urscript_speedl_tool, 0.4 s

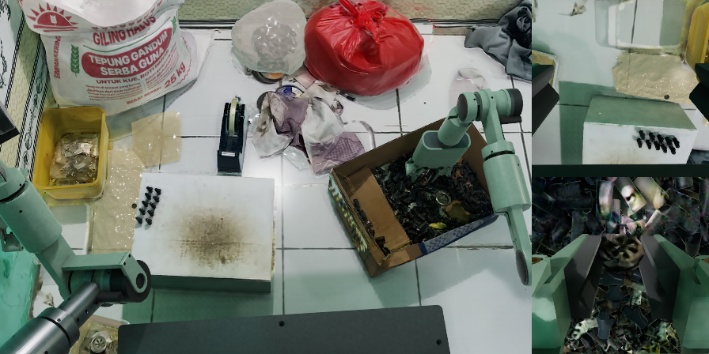R 371 1310 567, -1 100 1, 100 1 0, 24. L -442 1065 372, 0 100 2, -8 -2 100, 75. Camera 1355, 0 92 40, 100 0 0

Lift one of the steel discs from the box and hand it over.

speedl(in_tool([-0.001, 0.001, 0.012, -0.01, 0.00, 0.00]), a=5) # right
rq_move(204) # right
speedl(in_tool([0.000, 0.000, 0.000, 0.00, 0.00, 0.00]), a=5) # left
rq_move(0) # left
